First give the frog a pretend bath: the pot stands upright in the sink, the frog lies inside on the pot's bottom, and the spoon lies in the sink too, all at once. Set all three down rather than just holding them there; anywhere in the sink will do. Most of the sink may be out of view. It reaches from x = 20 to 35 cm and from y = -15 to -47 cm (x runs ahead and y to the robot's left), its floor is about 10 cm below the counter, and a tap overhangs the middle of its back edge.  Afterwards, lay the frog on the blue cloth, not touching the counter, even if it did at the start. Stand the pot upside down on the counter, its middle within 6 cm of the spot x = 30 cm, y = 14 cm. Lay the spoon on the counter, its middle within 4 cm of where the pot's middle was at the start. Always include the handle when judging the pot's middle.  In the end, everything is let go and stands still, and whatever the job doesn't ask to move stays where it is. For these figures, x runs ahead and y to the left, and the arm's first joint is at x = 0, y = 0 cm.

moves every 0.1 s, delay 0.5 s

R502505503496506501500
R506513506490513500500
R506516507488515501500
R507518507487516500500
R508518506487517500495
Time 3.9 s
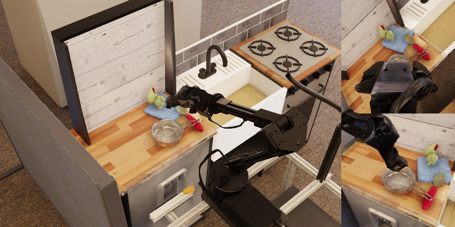C546 R505717464475575561405470499053

R508517505487516500495
R508517505487516500495
R507517506487516501500
R507517505487516501500
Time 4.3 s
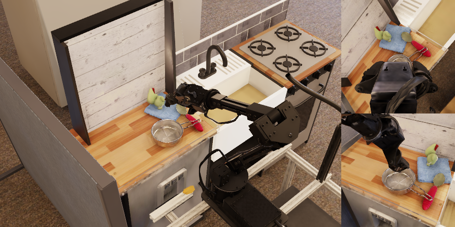C546 R505720467480580557407466514053

R507517505487516500500
R507517505487516500500
R507517505487516500500
R507516504487516501495
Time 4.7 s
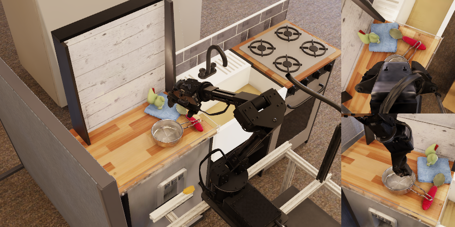C546 R506725470488588547414468539047

R507517504487516501495
R507515504488515501500
R507514503489512500500
R506511502491510500500
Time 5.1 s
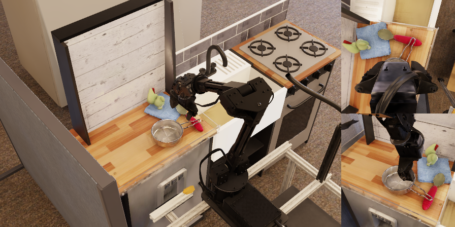C546 R507730473494594534425473561046

R504508500494507500500
R504507499494506500500
R504508499492507500500
R505510500492509500500
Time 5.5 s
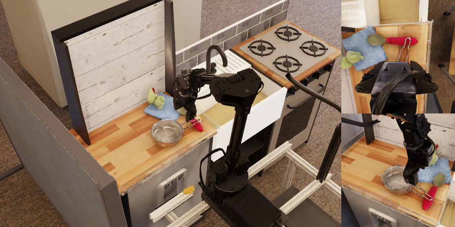C546 R508735477497598520441482579042

R505510501492509500500
R504507499494506500500
R504504498496503500500
R503503497
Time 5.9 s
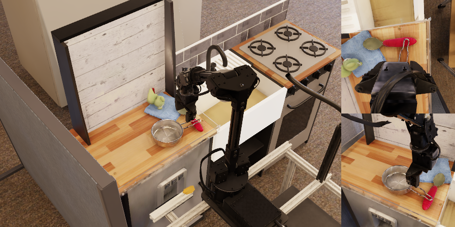C546 R509737478497599515447486584042

R503503497
R502503497
R502503497
R503503497
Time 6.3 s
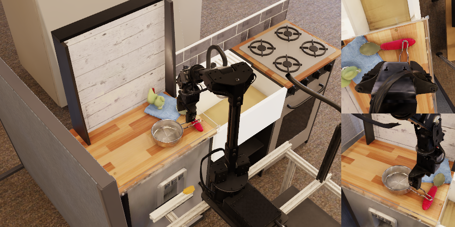C546 R509739479497600509455491589042

R503503497
R502503497
R502503497
R503503497
R503503497
R502503497
R502503497
R503503497
R503503497
R502503497
R502503497
R503503497
R503503497
R502503497
R502503497
R503503497
R503503497
R502503497
R503512496
R504521494
R504526493497501499500
R504527493497501499500
R504518494497501499460
R504509493496501499460
R504507493496500499473
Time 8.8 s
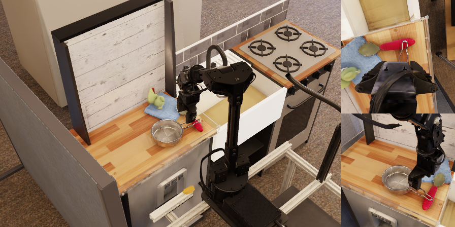C546 R509742480497599510455490589042

R503505495497500499493
R504505494497501499500
R503504494497501499500
R503504495497500499500
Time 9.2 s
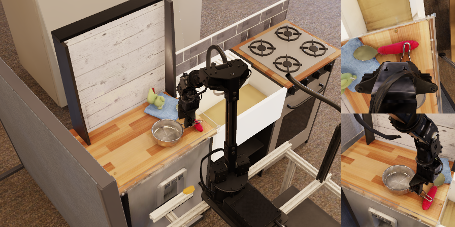C546 R509747479497600509455491589007

R503496496497500499498
R503487498497501499498
R502479498498497499498
R501473500499493500498
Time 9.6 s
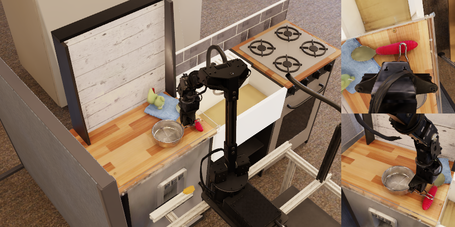C546 R509748479497600509456491589003

R501474501500491500498
R501478500500490500498
R502489498499494500498
R502497499
R502500498
R502500498
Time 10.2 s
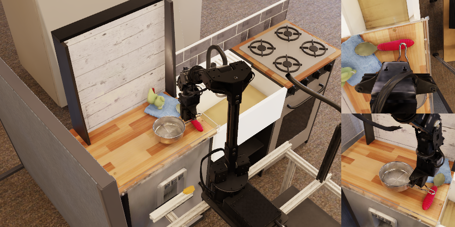C546 R510740478498600506450494586003

R502500498
R502500498
R502500498
hold
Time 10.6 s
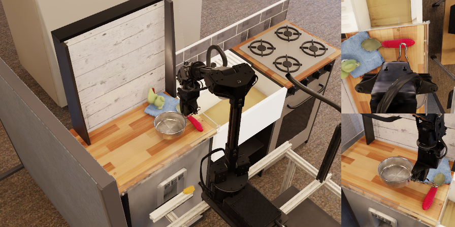C546 R510736479498600507444493582003

hold
hold
hold
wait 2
R500513499
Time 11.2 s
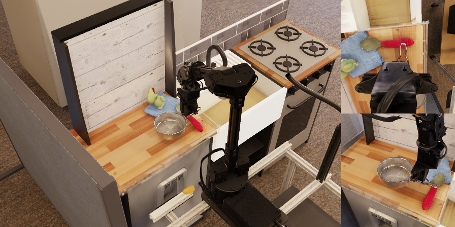C546 R510736478498600506443494582003

R501526497
R501520497
R502521495
R501522498
R501518496
R501510496498501499514
R500504498499500500510
R500503499500500500505
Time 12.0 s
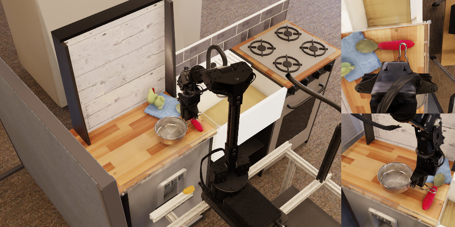C546 R510741478497600508443492582003

R500504499
R501504498
R501504498
R501496499499500500507
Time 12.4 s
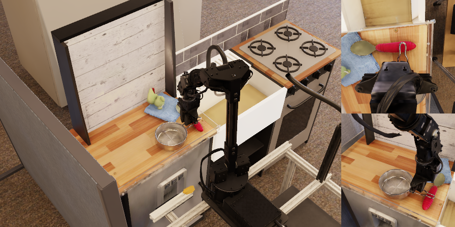C546 R510745478498600507443493582013

R501488499499500500507
R503488495499500499531
R504488491501500500528
R503493494501500500515
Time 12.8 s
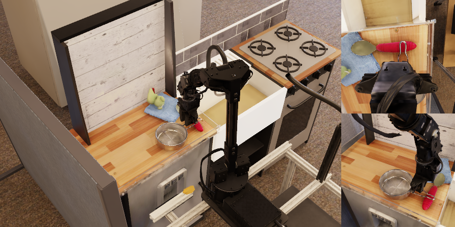C546 R510745478497600507444493582012

R502499496
R501503497
R501502498
R501502498
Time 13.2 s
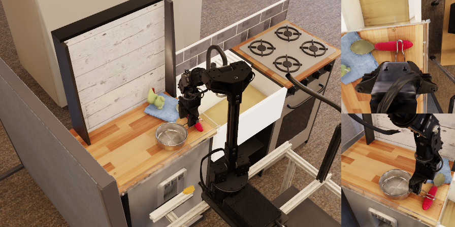C546 R511741477497600507444492582043

R501502497
R501502498
R501502498
R501502498
R501502498
R501502498
R501502498
R501502498
R501502498
R501502498
R501502498
R501502498
R501502498
R501502498
R501502498
R501502498
R501502498
R501502498
R501502498
R501502498
R504509498499496499500
R506516498499492499500
R506518497499495499500
R504520497
R503520497
R502519497
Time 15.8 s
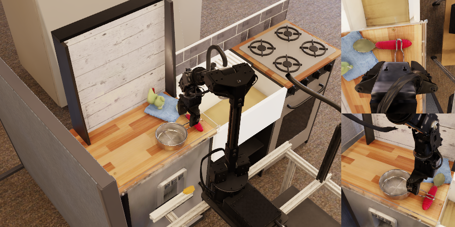C546 R511740476497600507442492581045

R502513497498499499460
R502507497499499499460
R501504498499499500469
R501503498499499500479
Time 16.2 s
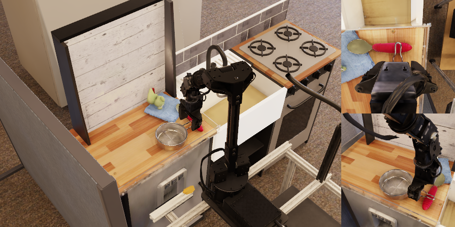C546 R512746476497600508439492579045

R502504497499499499479
R502504498499500499479
R501495499
R501487501
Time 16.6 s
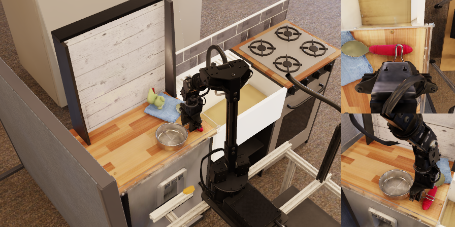C546 R512749476497600507438493578022

R500480502500496499490
R498473504502493500490
R499474504502491501490
R499478502501489500490
R500488502501494500490
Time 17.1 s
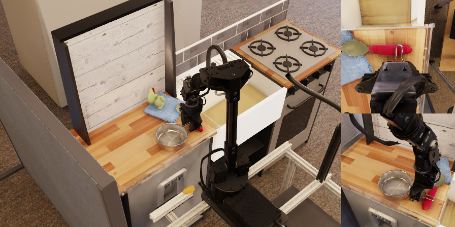C546 R513748475497600505438494578022

R500496502
hold
hold
R503500503500492500490
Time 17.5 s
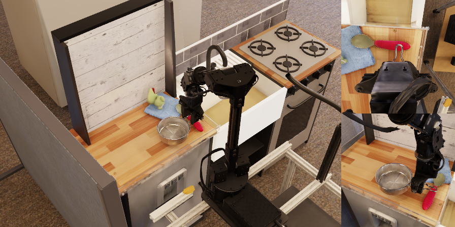C546 R513738475497600504428495570022

R505499505500484500490
R507499507500483500490
R507500507500482500490
R507501507500482499490
R507501507500483499490
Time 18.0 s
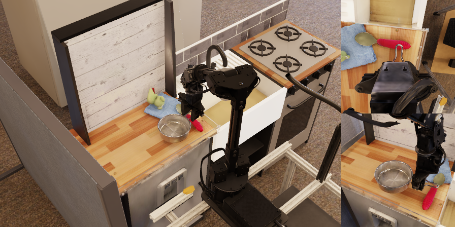C546 R513737475497600505425494566022

R507501507499483500490
R508502507499482500490
R508503507499482499490
R507503506499483499490
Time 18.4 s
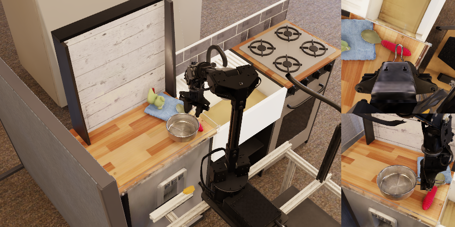C546 R516736478495600506409493540022

R506503506499482499490
R507503506499482499490
R506503506499483500490
R506504505499482500490
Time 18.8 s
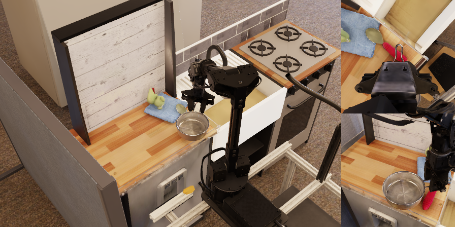C546 R519735480495600505401494513022

R507504506499482499490
R506504506499482499490
R506504506500483499490
R505504505499482500490
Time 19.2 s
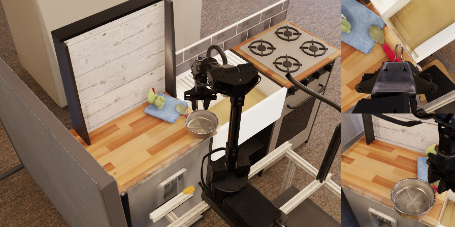C546 R522735482494600504401495489022

R505504505499482500490
R505504505500483499490
R504505505499482499490
R504505506499482500490
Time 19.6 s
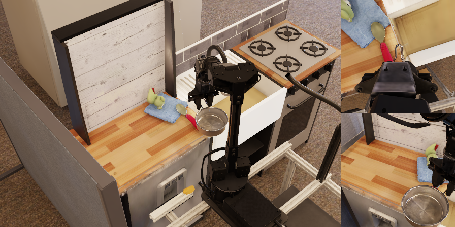C546 R525736485495600503409496459022

R504505506500482500490
R504504505500482499490
R503505505499482499490
R503505506500482500490
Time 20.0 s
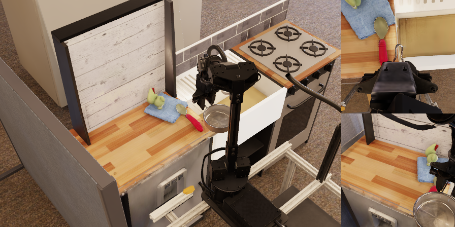C546 R527737486495600502421497438022

R503505506500482500490
R503505506500482499490
R503505506500482499490
R503506505499482500490
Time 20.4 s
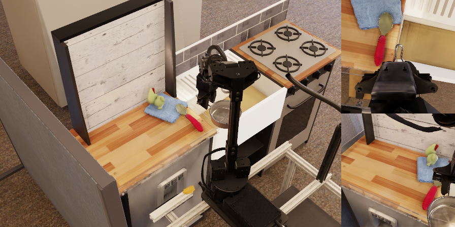C546 R529737489496600500445498417022

R504506504499482500490
R504506505500483499490
R504506505500483499490
R503506505500482500490
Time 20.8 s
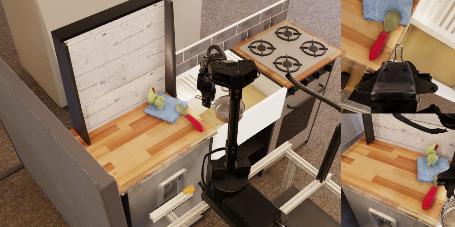C546 R531738491497600499467498406022

R504506505500482500490
R504506505500482499490
R504506506500482499490
R504506506500482500490
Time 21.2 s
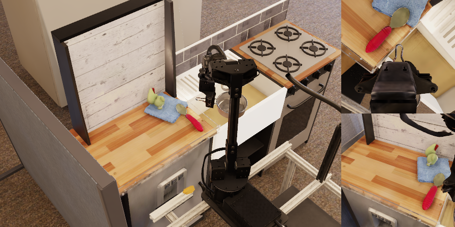C546 R532740493498600497494497400022

R505507506500482500490
R505507505500482500490
R513511513501483499490
R521517520501484498490
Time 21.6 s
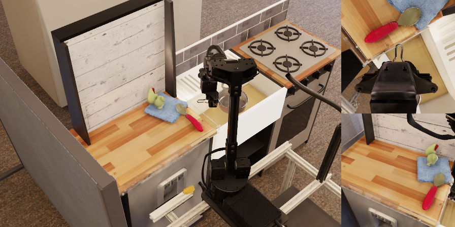C546 R534741495499600497522497402022

R518515515501490498490
R520515514500491498490
R524515519501487498490
R525516519501489498490
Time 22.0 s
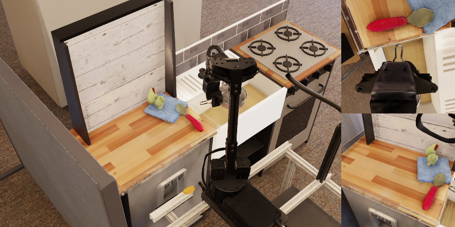C546 R536743498500600497548497412022

R526518518501490497490
R525520521501488497490
R520518518501490498490
R520519519500496499490
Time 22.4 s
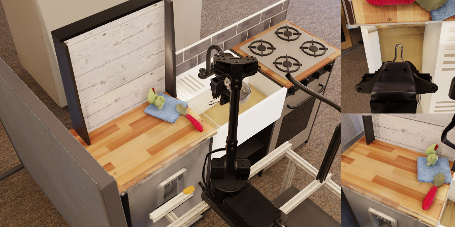C546 R544748506503600499566497425022

R520521522
R519522522
R513525515
R508524510
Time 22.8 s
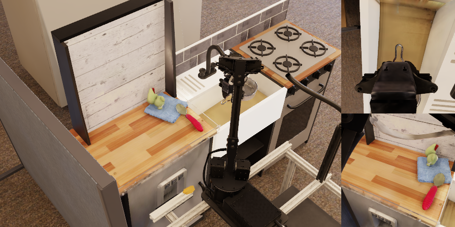C546 R553754514505600501576497435022

R505522507
R505518506
R505515505
R503513502
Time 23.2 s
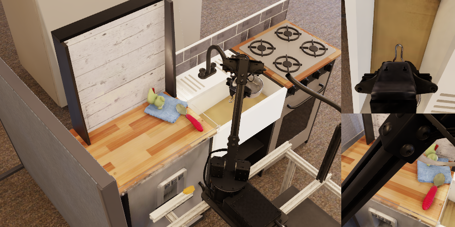C546 R559760523506600503577498436022

R502512500
R501511499
R501510500
R501510501
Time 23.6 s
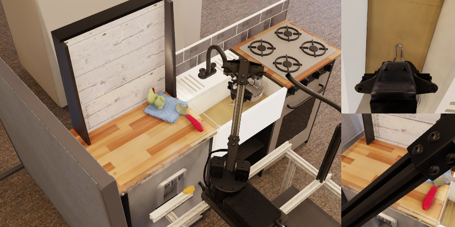C546 R561767526506600502577497436022

R501510501
R501507500500500499517
R501504500501500499517
R501503501501499499513
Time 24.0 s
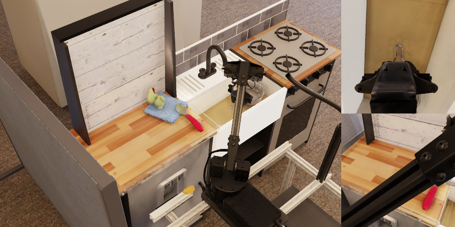C546 R562770526505600500577496436022

R501504499
R501503499
R501503499
R501503499
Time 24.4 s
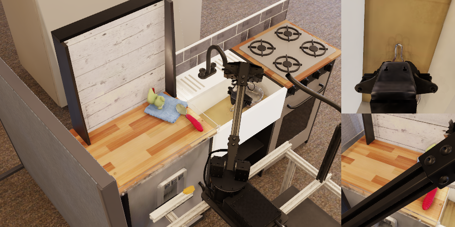C546 R562772526505600501577496436029

R501503499
R501503499
R501503499
R500503499
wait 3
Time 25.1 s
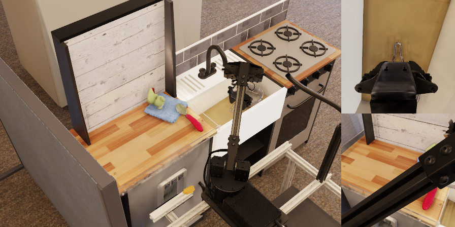C546 R562772526506600501577497436037

hold
hold
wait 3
R497486497
R495472494
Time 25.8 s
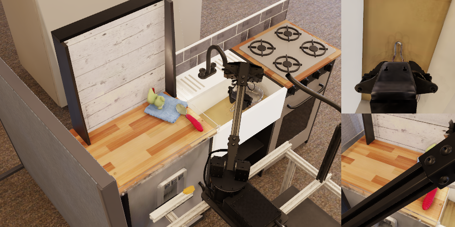C546 R562772526506600502577496436037

R486473486500506501500
R478476481502511502500
R476483478501510503500
R473483480502511504500
R472480481503513504500
R476481482502511503500
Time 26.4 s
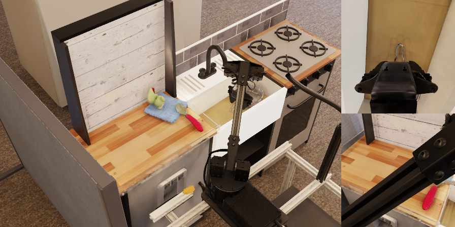C546 R561767523506600502574497432037

R472475482502512504506
R467467479502516505506
R463464482503517505505
R462465485503516505500
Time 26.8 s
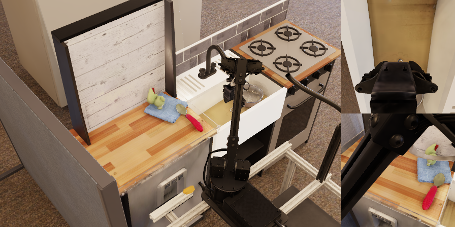C546 R554762514503600501563499422037

R464473486502514505500
R465479487502513504500
R470485489501510504500
R468487489501509504500
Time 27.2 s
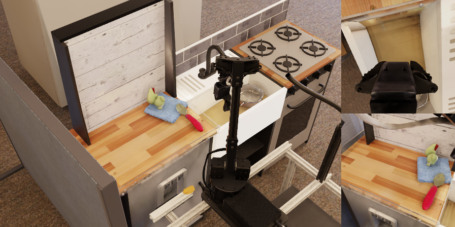C546 R543752506498600504544505410043

R466488488501512504500
R466490489501509503500
R465490494501509503505
R464489497501512504505
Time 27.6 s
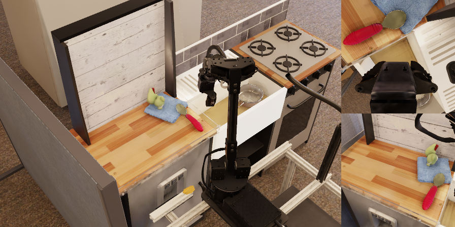C546 R529743501493599510523511403044

R469490499502509503500
R470490503503508503500
R471492505502510503500
R474494505501508503500
